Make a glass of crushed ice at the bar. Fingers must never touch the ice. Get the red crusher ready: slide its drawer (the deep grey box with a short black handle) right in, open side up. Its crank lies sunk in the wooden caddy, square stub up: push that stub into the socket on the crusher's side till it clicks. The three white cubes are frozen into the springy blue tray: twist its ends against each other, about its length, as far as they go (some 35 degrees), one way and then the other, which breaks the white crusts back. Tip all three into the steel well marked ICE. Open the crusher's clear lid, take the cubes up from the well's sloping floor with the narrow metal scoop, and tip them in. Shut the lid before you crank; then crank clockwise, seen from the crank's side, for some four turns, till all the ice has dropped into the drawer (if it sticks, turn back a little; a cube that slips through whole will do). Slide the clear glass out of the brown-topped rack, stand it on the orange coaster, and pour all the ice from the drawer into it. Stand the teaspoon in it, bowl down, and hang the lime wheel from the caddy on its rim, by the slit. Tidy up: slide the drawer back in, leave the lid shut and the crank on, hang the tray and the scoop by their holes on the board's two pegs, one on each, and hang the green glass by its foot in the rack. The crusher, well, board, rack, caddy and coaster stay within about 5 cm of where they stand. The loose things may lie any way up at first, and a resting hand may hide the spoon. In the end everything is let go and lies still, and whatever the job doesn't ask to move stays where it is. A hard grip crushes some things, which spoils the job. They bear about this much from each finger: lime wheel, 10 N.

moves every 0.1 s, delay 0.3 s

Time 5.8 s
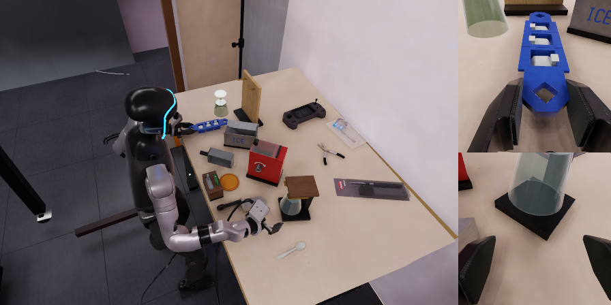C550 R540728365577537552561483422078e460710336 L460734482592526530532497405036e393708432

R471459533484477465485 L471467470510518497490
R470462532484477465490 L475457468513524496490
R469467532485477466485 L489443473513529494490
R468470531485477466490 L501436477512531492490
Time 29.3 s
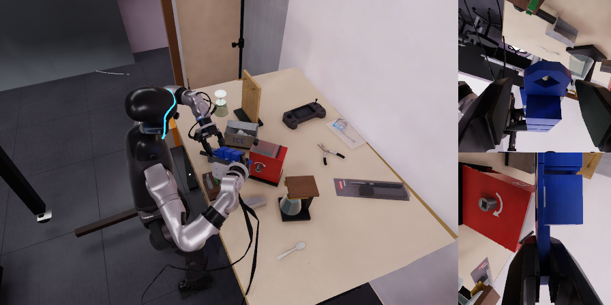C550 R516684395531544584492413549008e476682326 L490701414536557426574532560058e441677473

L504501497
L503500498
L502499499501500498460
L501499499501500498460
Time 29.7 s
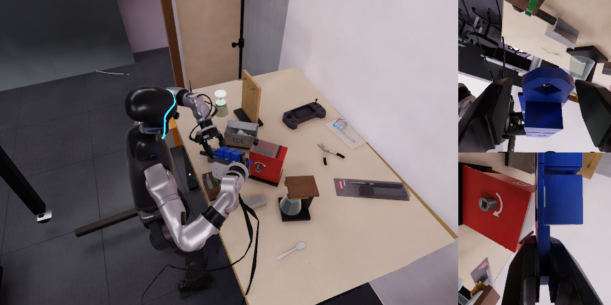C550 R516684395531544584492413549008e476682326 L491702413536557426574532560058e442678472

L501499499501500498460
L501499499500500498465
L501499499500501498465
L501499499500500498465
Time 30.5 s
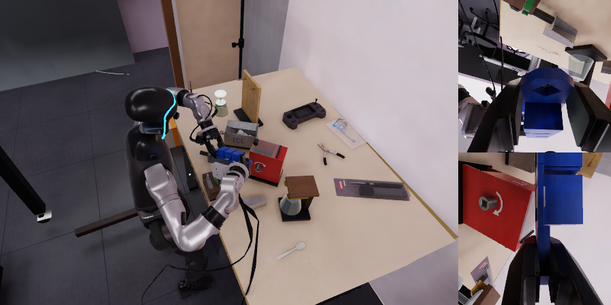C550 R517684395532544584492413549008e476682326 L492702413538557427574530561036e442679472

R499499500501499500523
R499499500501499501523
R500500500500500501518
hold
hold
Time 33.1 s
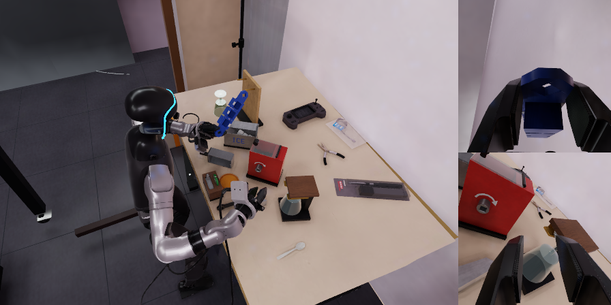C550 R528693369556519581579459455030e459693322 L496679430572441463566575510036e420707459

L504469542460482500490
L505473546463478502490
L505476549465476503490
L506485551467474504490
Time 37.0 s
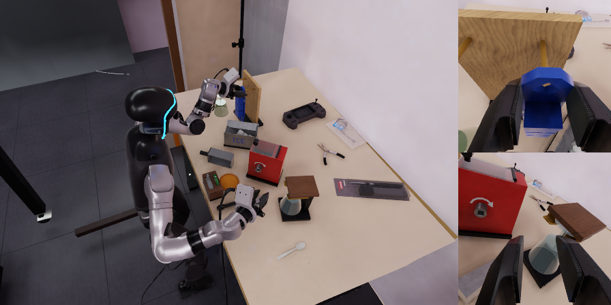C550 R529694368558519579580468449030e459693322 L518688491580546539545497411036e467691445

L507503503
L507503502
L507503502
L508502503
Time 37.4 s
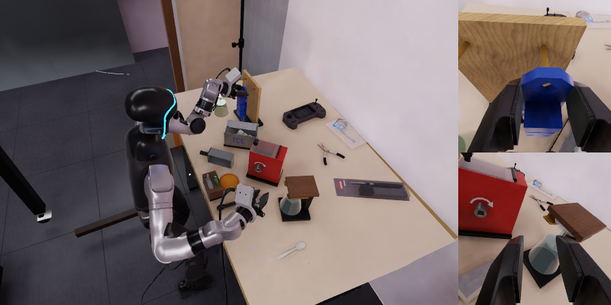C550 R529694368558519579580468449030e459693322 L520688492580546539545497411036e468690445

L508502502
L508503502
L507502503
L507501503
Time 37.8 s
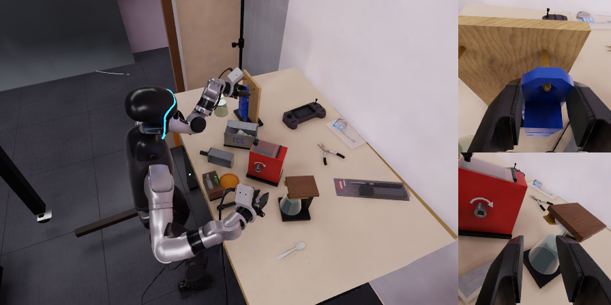C550 R529694368558519579580468449030e459693322 L522689493580546539545497411036e469688445

L507501503
L507501505
L506501504
L504500502
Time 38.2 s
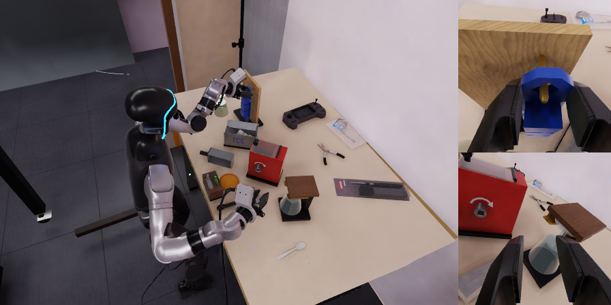C550 R529694368558519579580468449030e459693322 L525690494580546538545497411036e469687445

L502499501
L501498501
L501498501
L500498501
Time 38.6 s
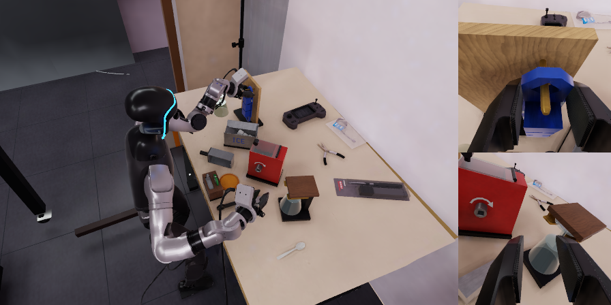C550 R529694368558519579580468449030e459693322 L526691494580547538545497411036e469686445

hold
hold
hold
L500501501
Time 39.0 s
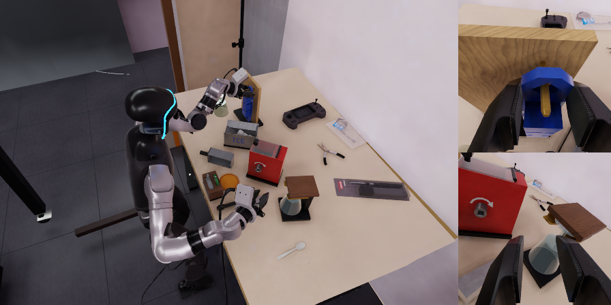C550 R529694368558519579580468449030e459693322 L526690495580546538544497410036e469686445

L500503501
L500503500500500500523
L499503500500500500523
L500502500499500500519
L500504499
L500504499
L500503499
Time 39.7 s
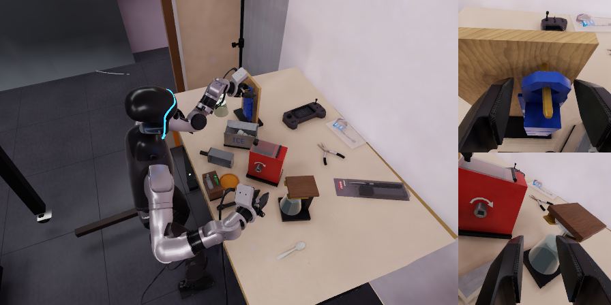C550 R529694368558519579580468449030e459693322 L526690495581545539544497410057e469686445

L500503499
L486495493
L473487487
L459490497505504500500
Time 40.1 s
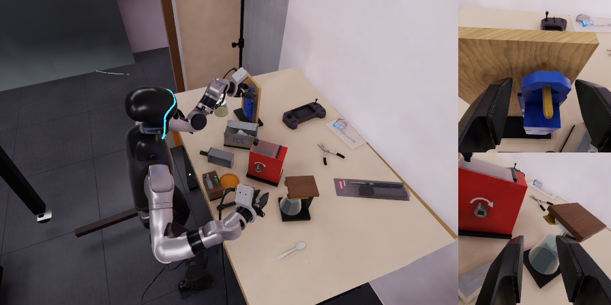C550 R529694368558519579580468449030e459693322 L526690494581546538544496410057e468688446

L455497507508509499500
L452509518518514502490
L454514520526517504490
L463519513533519508495
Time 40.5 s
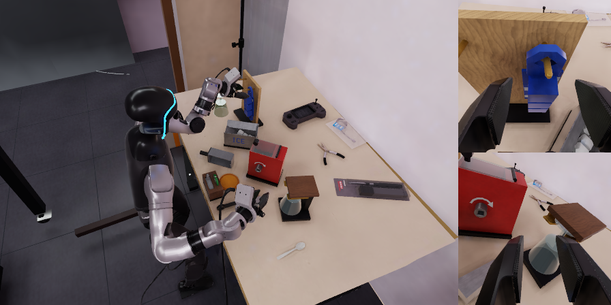C550 R529694368558519579580468449030e459693322 L514690494582546535540499409057e463694448

L470517507537518509500e449532507
L479516496540517511490e451528499
L484515489542517511490
L489515478542517510494
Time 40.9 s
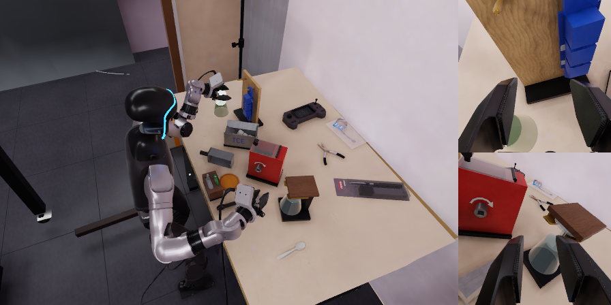C550 R529694368558519579580468449030e459693322 L499699500583544534519534408048e447706453

L489517474541517511500
L486519464540518510500
L482522459539518509500
L478523453533520506500
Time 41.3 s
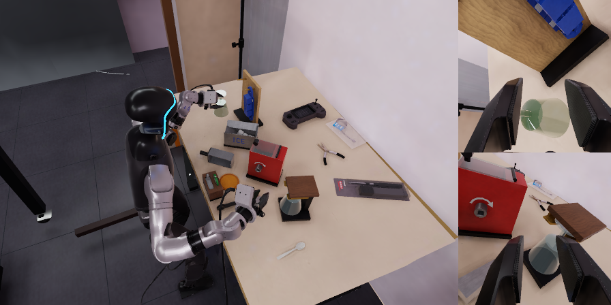C550 R529694368558519579580468449030e459693322 L493709491584540536489578438038e427715448

L477521450528521504500
L474520448521522502500
L473520447516523501500
L471520447511524499500
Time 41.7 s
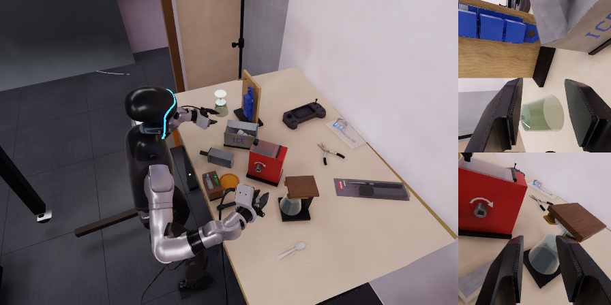C550 R529694368558519579580468449030e459693322 L485719473589536527470592475038e409716439

L469520447508524498500
L466520447505525497500
L463521448504526497500
L474514467502517499500
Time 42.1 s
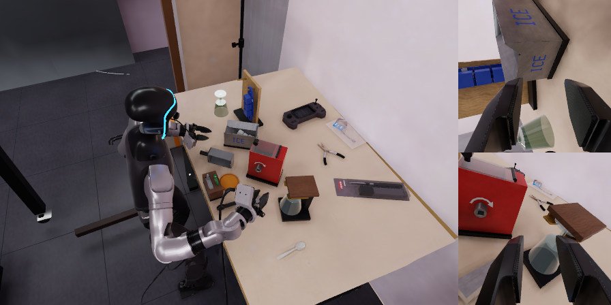C550 R529694368558519579580468449030e459693322 L477725456594533507468594494038e397711432

L485508486501507501500
L493503500
L493503504
L493504504501498502500
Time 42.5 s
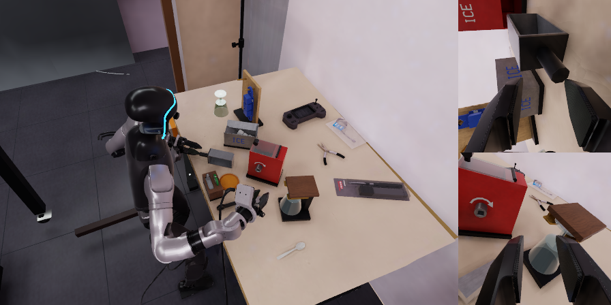C550 R529694368558519579580468449030e459693322 L470730442595529486472596504038e390706430

L493504504501498502500
L495503505
L497501504
L498500502
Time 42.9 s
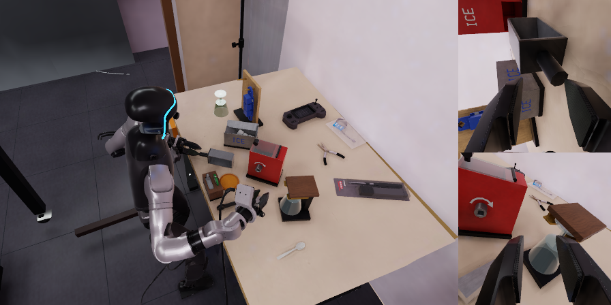C550 R529694368558519579580468449030e459693322 L469730442595530486471596504038e389705430

hold
hold
hold
hold
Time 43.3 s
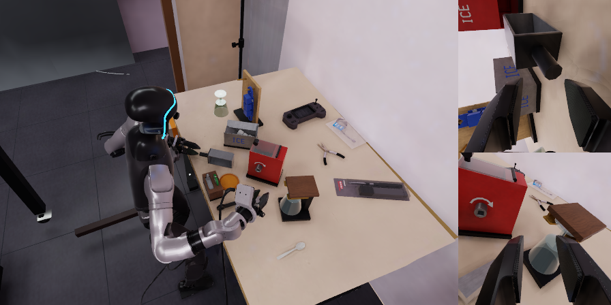C550 R529694368558519579580468449030e459693322 L468731443594531487470595505038e389705429

L504503499
L507507499
L512509496500499501500
L512510494500498502500
L512508493500497502500
L510506493
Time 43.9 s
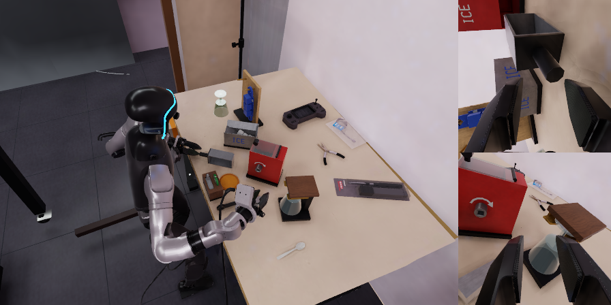C550 R529694368558519579580468449030e459693322 L471732442595529488471596504038e391707428

L509504494501498501500
L508503496
L509502497501498501500
L509503497
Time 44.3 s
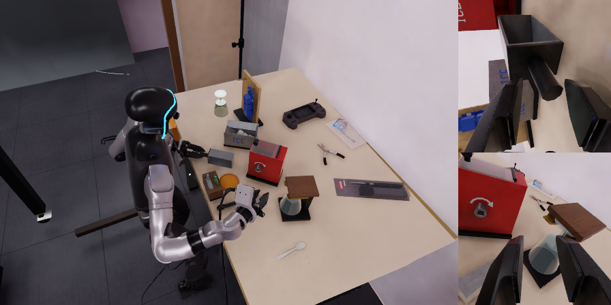C550 R529694368558519579580468449030e459693322 L474734441595530491470595502038e394709426

L509503497501498501500
L506502497
L503502498
L501501497501501500462
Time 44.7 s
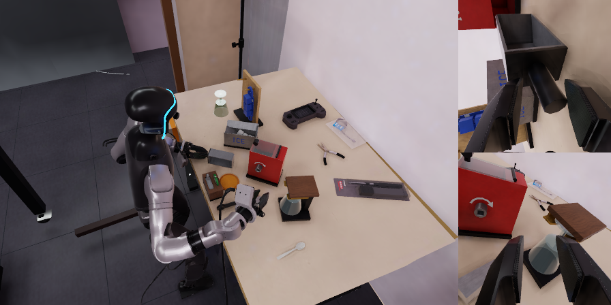C550 R529694368558519579580468449030e459693322 L476734440595531493469595502038e395710425

L501500498500501500462
L500503498500501501474
L499506498500501503476
L499506498500501503476
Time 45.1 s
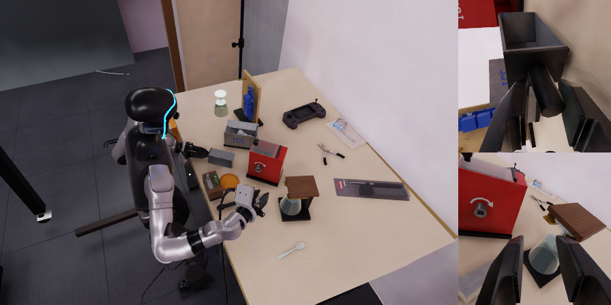C550 R529694368558519579580468449030e459693322 L477733441596528494472596502025e396711424

L499505499500501503476
L498505499
L498505499
L498505499
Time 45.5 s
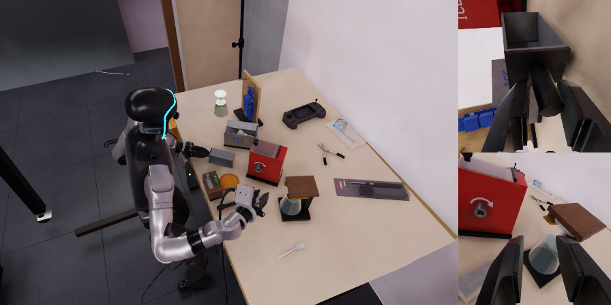C550 R529694368558519579580468449030e459693322 L478733441596528494472596502025e396711425

L498505499
L498505499
L498505499
L498505499
L498505499
L499497500498500496490
L500489501496499489490
L502481502493499484490
L505476502491499482477
L509475505480499485481
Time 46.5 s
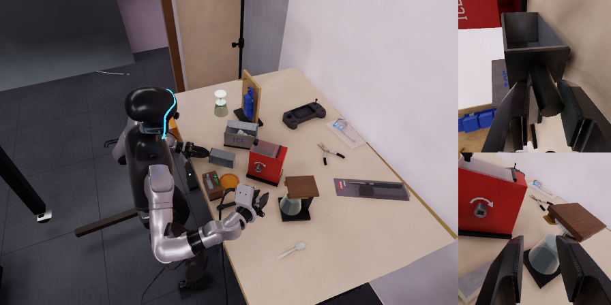C550 R529694368558519579580468449030e459693322 L478732440597525494475597501024e396711425

L512475507469500487483
L515471507460500488483
L514473506456500491483
L513478504455500495490
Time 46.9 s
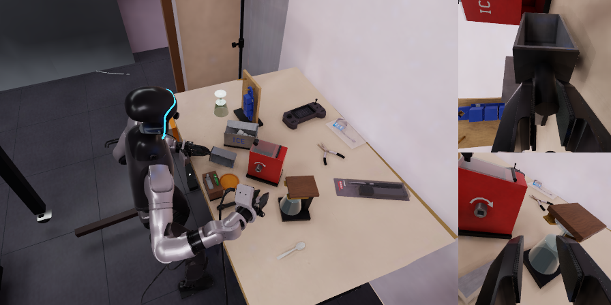C550 R529694368558519579580468449030e459693322 L480728441599511491488597481017e398712426

L512482503455500498490
L512489504455501502490
L513495505456501506490
L514504505458501510490
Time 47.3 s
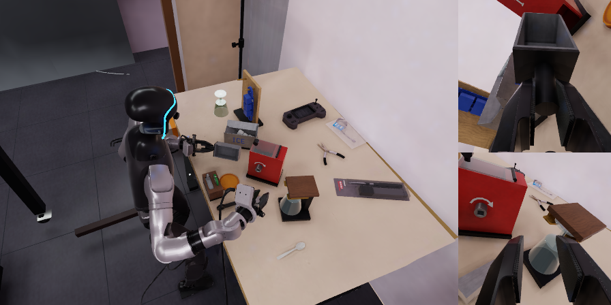C550 R529694368558519579580468449030e459693322 L485723442599503486488571430017e401714430

L515511504459501513490
L516519501461501517490
L516527499463501522490
L511518500477500515490
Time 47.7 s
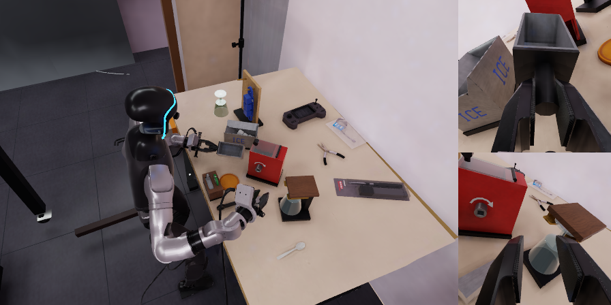C550 R529694368558519579580468449030e459693322 L488726443598509481479532408017e405716432

L506506502489499506490
L504497504498498499490
L505493505500497497490
L505492505501497497490
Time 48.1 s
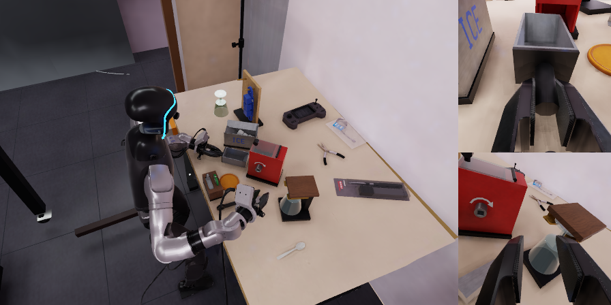C550 R529694368558519579580468449030e459693322 L491735442594523474474496404017e409717434

L505491505501497497490
L504492504500498497490
L503495503
L502497502
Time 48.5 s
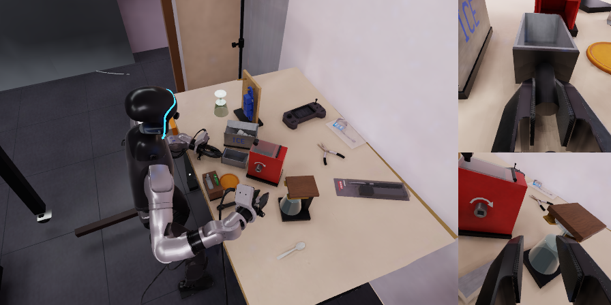C550 R529694368558519579580468449030e459693322 L492734442594522474474496403017e409717434

hold
hold
hold
hold
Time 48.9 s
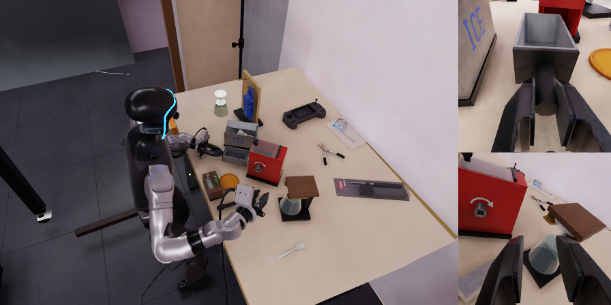C550 R529694368558519579580468449030e459693322 L493733443595520475475496403017e409718434

L499499497500502499490
L499499493499504499490
L498499492499505499490
L498501491499506501490
L498501490499507501490
L498501490499506500490
L500502492499505500490
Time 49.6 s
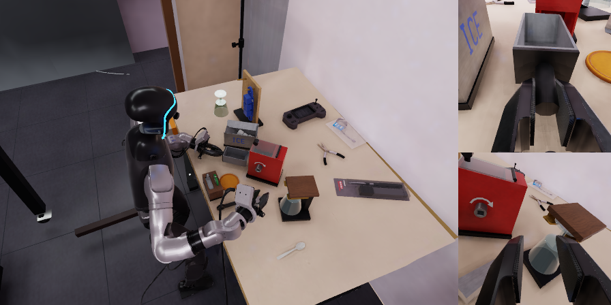C550 R529694368558519579580468449030e459693322 L492732441594519471471496404017e410718434

L504503493499503501490
L504503495
L504504496
L504506496
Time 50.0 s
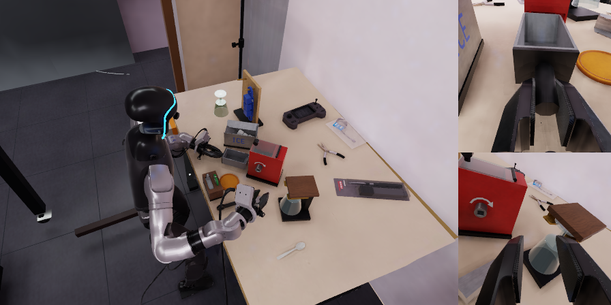C550 R529694368558519579580468449030e459693322 L493732439592518466467496406017e410718435

L505507496
L504508496
L504507496
L505506496
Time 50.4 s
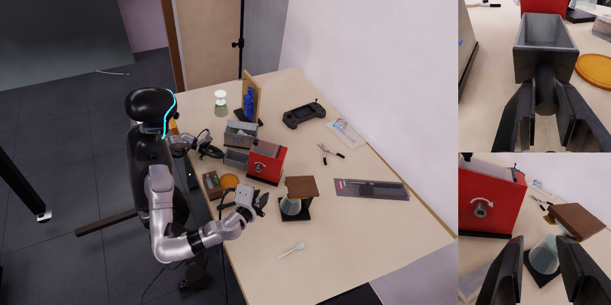C550 R529694368558519579580468449030e459693322 L495732438592518466466494406017e412718435

L506504496
L507503495
L505504495
L505503496
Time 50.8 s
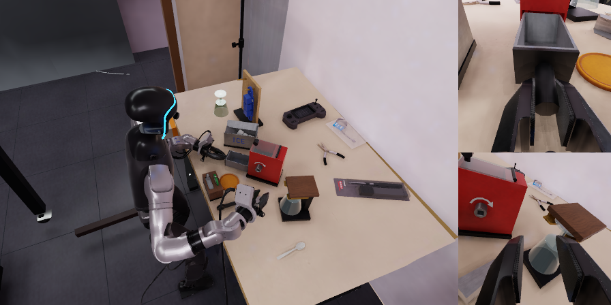C550 R529694368558519579580468449030e459693322 L497733437592518466466495406017e413719435

L506503496
L506502496
L506502496
L507502496
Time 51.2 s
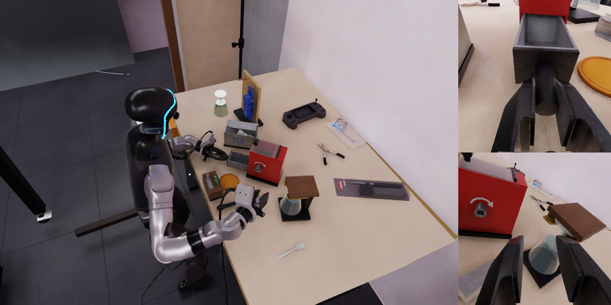C550 R529694368558519579580468449030e459693322 L499733436592518465466494406017e415719435

L507502496
L507502496
L508502496
L507502496
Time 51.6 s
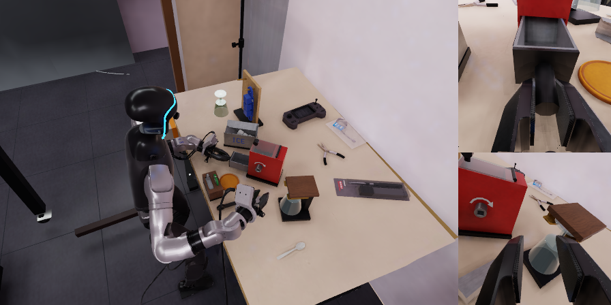C550 R529694368558519579580468449030e459693322 L501733435592518465466494406017e417719435

L507502496
L508502496
L508502496
L508502496
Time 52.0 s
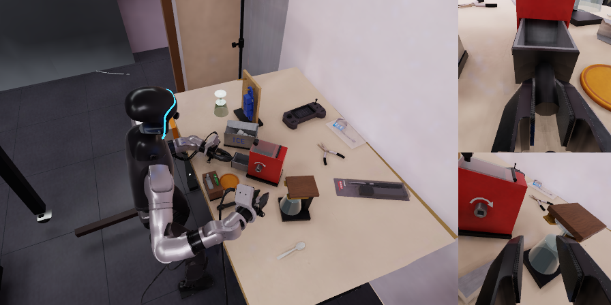C550 R529694368558519579580468449030e459693322 L504733434592519465466494406017e419720435

L508502496
L508502496
L507502496
L508502496
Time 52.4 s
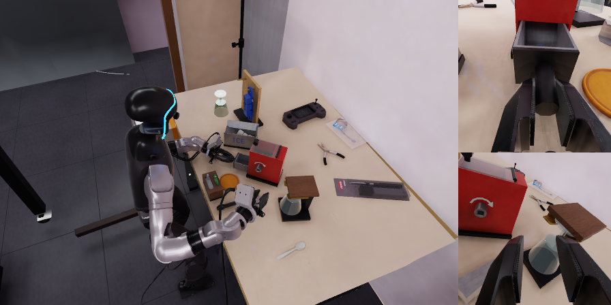C550 R529694368558519579580468449030e459693322 L506733433592519465466494406017e422720435

L508502496
L508502496
L508502496502501500490
L507502496
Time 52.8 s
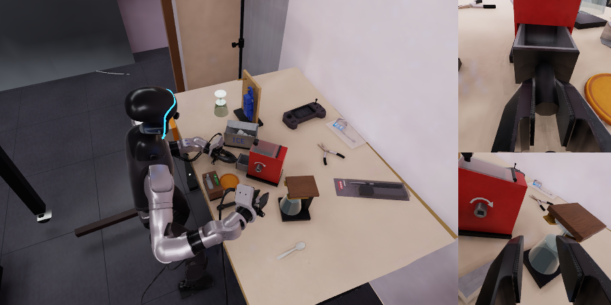C550 R529694368558519579580468449030e459693322 L509733432592519465466494406017e424720435

L508502496
L508502495
L508501495
L508501495
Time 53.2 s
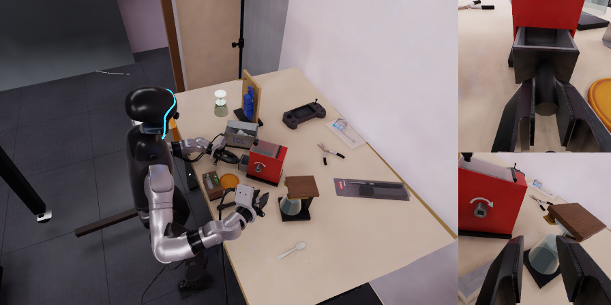C550 R529694368558519579580468449030e459693322 L511733431592518465465494406017e426720435

L508501495
L508502495
L508502495
L508502495
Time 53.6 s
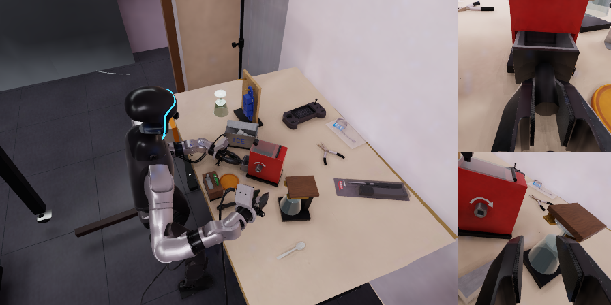C550 R529694368558519579580468449030e459693322 L513733430592518465465495406017e428720434

L508501495
L508502495
L508502495
L508502495
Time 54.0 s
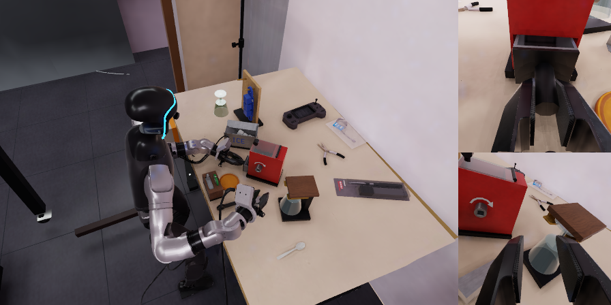C550 R529694368558519579580468449030e459693322 L516733429592518465465494406017e430720434

L507501496
L506502496
L506502496
L506502496
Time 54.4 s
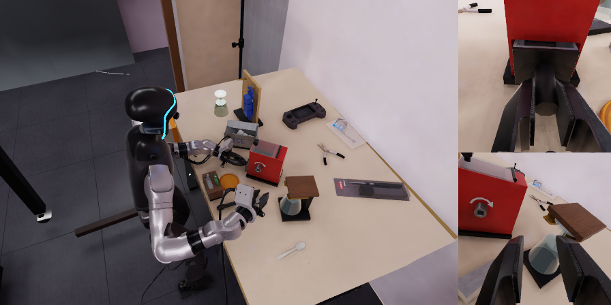C550 R529694368558519579580468449030e459693322 L518733428592518465465495406017e433720434

L506502495
L506501495503501501490
L506501495503501501490
L500500500500500500490
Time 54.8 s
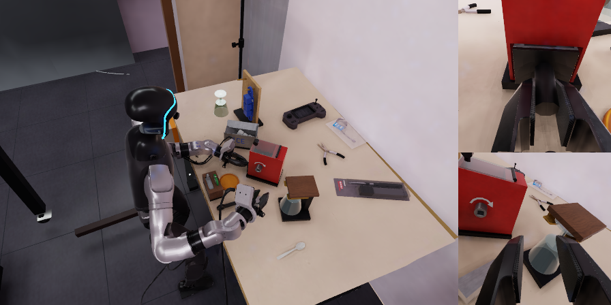C550 R529694368558519579580468449030e459693322 L520733428592518465465495406017e434719434

L500500500
hold
hold
hold
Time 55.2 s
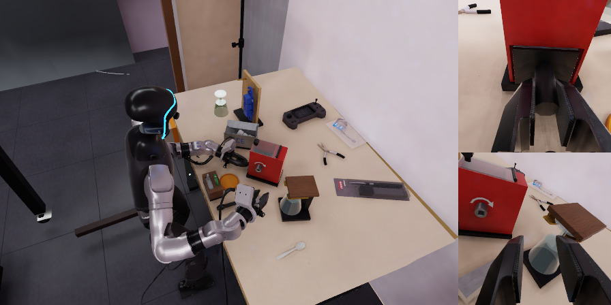C550 R529694368558519579580468449030e459693322 L520733428592518465465495406017e434719434

L501500498501501500521
L501500498501501500521
L500500498501501500517
L500501499
hold
